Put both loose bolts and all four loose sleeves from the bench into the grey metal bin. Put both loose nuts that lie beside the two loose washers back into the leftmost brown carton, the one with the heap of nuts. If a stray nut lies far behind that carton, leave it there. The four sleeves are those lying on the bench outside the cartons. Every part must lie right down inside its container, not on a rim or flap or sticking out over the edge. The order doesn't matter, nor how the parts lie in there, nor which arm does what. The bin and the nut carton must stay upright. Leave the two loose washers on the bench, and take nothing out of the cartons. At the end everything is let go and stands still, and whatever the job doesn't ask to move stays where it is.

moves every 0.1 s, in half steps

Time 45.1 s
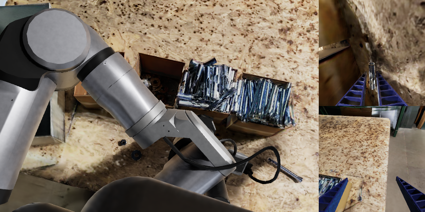C576 R592636297500559581600502498103e592637197 L516683279515593534462537415022e460597292

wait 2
L500504500
L500504500
L498504498
L498504498
L498504498
L498504498
L498504498
L498504498
L498504498
L498504498
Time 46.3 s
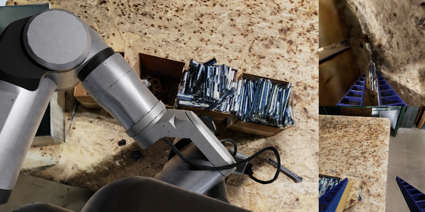C576 R592636297500559581600502498103e592637197 L517683280515593534462537415021e460597292

L498504498500500502479
L498502498500500502479
L498502500500500500488
L498504500500500500489
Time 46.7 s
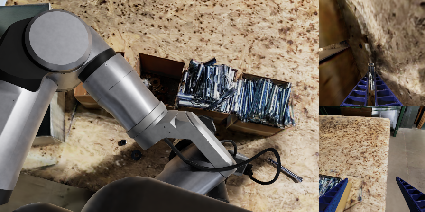C576 R592636297500559581600502498103e592637197 L517683279515593534462538416012e461597292

L498502500500500500489
L498502500
L498502498
L498502498
L498502498
L498502498
L496502499
L498502500
L489482496498496500490
L480462491496494499490
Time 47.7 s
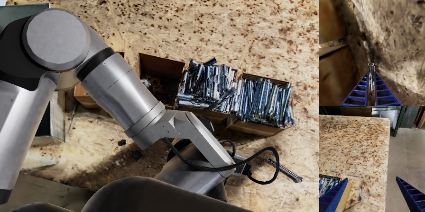C576 R592636297500559581600502498103e592637197 L515683279514593533463536415012e460597292

L455432498489478494490
L428414505480460491490
L409414514478448490490
L397422516476442490490
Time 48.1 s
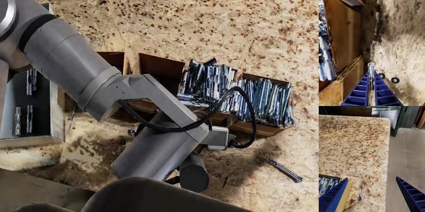C576 R592636297500559581600502498103e592637197 L498666279510597522495523403012e440588296

L387432518477438494490
L386436520479436494490e356454479
L380444521483432495490e353456461
L378450522485430497490
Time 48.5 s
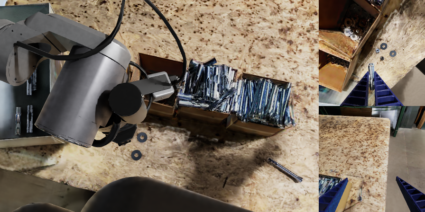C576 R592636297500559581600502498103e592637197 L472653283505599510544507411012e410579291

L376462520486428499490
L374470520487426498490
L369488519492424499490
L367502520494422501490
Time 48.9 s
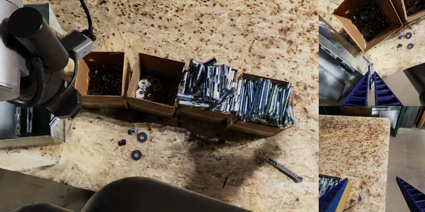C576 R592636297500559581600502498103e592637197 L445649287502600504585500447012e384573272

L372532513494424501490
L378554513494424501490
L398584508494436501490
L418604508496448501490
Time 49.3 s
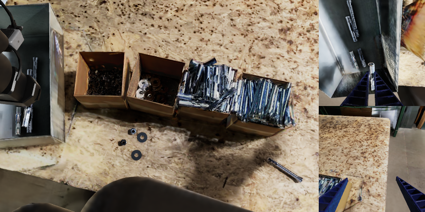C576 R592636297500559581600502498103e592637197 L423662291501600501600499495012e375569256

L447598499496466501490
L467584500496480503490
L490556500498492500490
L494532499
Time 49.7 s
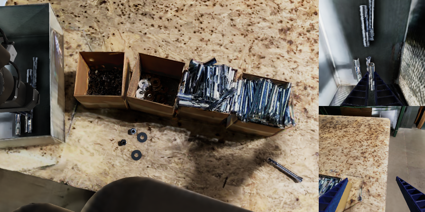C576 R592636297500559581600502498103e592637197 L417677291501600500600499508012e374572258

L498514500
L498504500
hold
hold
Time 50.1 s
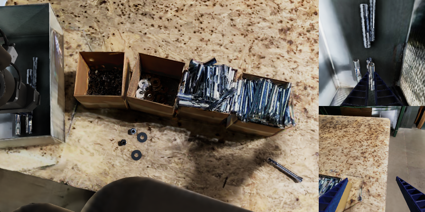C576 R592636297500559581600502498103e592637197 L417679290500600500600500508012e374573258

L500498502500500500519
L500498502500500500519
L502474502500502500514
L506450499500504498500
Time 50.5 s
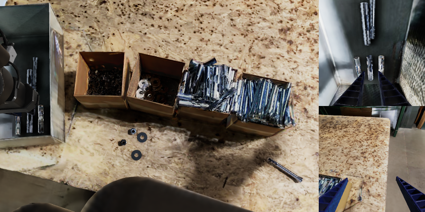C576 R592636297500559581600502498103e592637197 L417675290501600498600499508029e374572257

L527414493501518494500
L546388482500532490500
L578392480501546486500
L601406474501554482500
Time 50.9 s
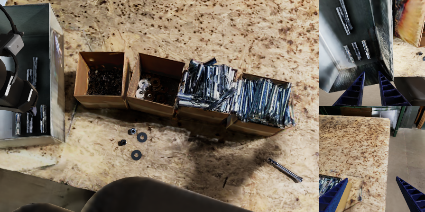C576 R592636297500559581600502498103e592637197 L429655285509599495598490482029e375568254

L623430470502558479500
L631450473504560479500
L637468470506560479500
L639478471508558478500
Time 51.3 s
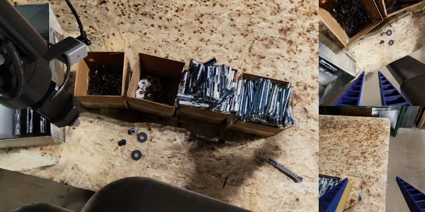C576 R592636297500559581600502498103e592637197 L457646278522597491579477443029e382572269

L641490471512556476500
L643496471514554473500e581548591
L640502467516552475500e595556587
L638508467516550475500
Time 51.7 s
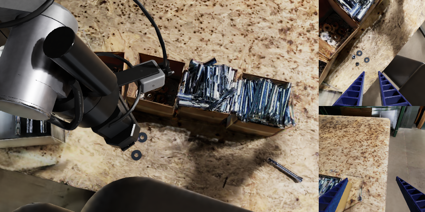C576 R592636297500559581600502498103e592637197 L487646272536593490545473415029e401582287

L638514467520546474500
L639518469522544476500
L636526468522544478500
L635530470524540475500
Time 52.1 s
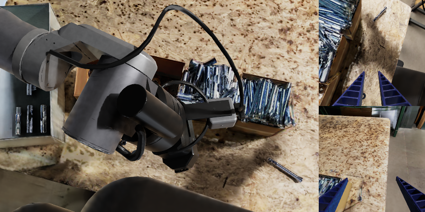C576 R592636297500559581600502498103e592637197 L517651266550586491510484402029e424591296

L631536471524536477500e609556509
L631540471525534479500e609558499
L629552473521530482500
L626558478522526484500
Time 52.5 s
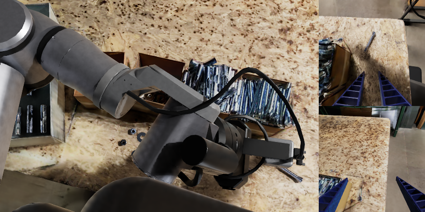C576 R592636297500559581600502498103e592637197 L546660260561579492484503401029e447602296

L613568484516518489500
L601572488513514492500
L568560496508506497500
L538542499
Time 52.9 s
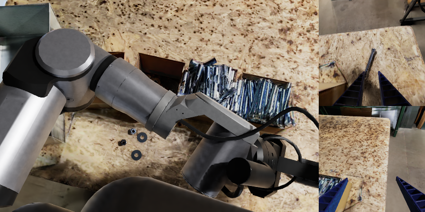C576 R592636297500559581600502498103e592637197 L564672257564576493475512404029e461609290

L519518505
L505506503
hold
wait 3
L512512500500504498500
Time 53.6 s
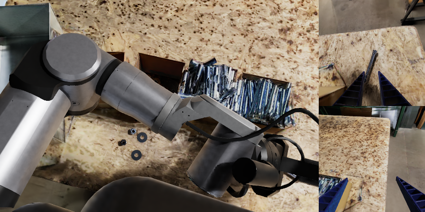C576 R592636297500559581600502498103e592637197 L566674257565576493475512404029e463611288

L524526498500506498500
L526536497500504500500
L528536497
L520528498
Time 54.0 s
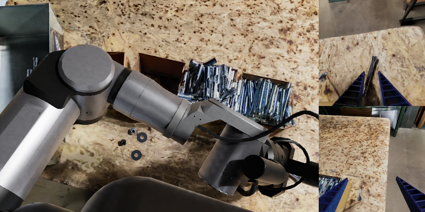C576 R592636297500559581600502498103e592637197 L571681256565575491472512405029e467614286

L514518500
L506510501500500500470
L502506502500502500470
L500504502500500500484e504488501
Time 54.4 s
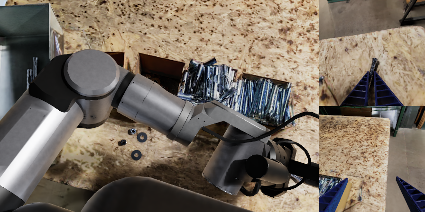C576 R592636297500559581600502498103e592637197 L573683256565575490472512405012e468615285

L498502502500498502489e504488501
L496502503502500502489
L496502503500500502489
hold
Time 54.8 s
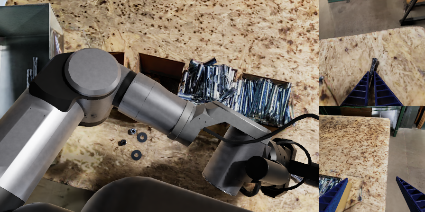C576 R592636297500559581600502498103e592637197 L573683256565575490472512405012e468614285

hold
L498502502
L498502502
L498502502
L498502502
L498502502
L498502502
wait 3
L491480504
L482460503498496502490
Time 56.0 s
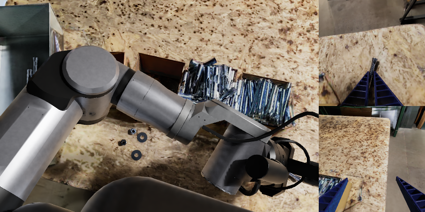C576 R592636297500559581600502498103e592637197 L571681257563577491473511404012e467612286

L450430505491486506490
L418414505484478511490
L397416512482474513490
L388424512482472513490
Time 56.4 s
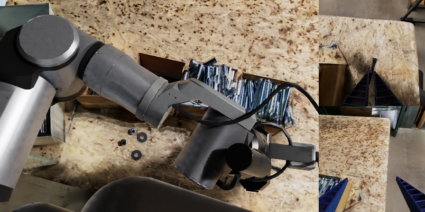C576 R592636297500559581600502498103e592637197 L554668260557582493489500401012e457604293

L382434519482470513490
L380438521482470515490
L377444528482468515490
L379448530484468515490
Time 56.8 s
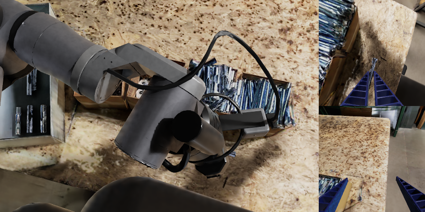C576 R592636297500559581600502498103e592637197 L527657266547588494515486402012e438595297

L378456532487466517490
L376458534489464516490e396476488
L374462537490462514490e392478477
L376464536490462514490
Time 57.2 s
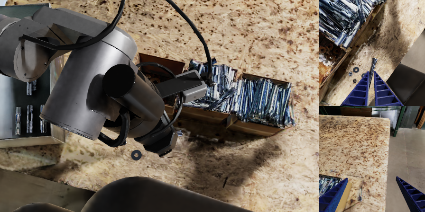C576 R592636297500559581600502498103e592637197 L500649273535594497543481412012e416588295

L375470539495460515490
L374474543497458515490
L372480543499458514490
L372482545500456514490
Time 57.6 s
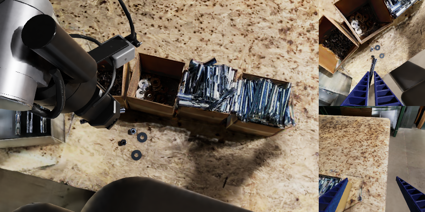C576 R592636297500559581600502498103e592637197 L468643284522598503574486434012e391578280

L372492547504456511490
L373498553508454511490
L376510555510454510490
L376520559514454508490
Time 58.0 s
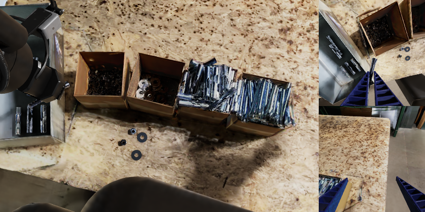C576 R592636297500559581600502498103e592637197 L441644295511598515592495462012e377569260

L381536564517454505490
L388548567521454504490
L409564557521460502490
L426572550520466500490e504484489
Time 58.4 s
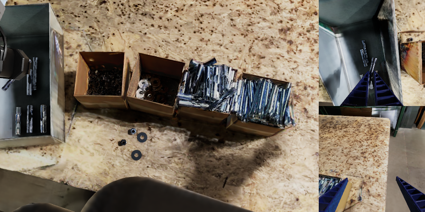C576 R592636297500559581600502498103e592637197 L421653309502595531600501490012e374563248

L447580536518474499490e504500509
L461586529516480499490
L482584515510488498490
L491574508506494499490
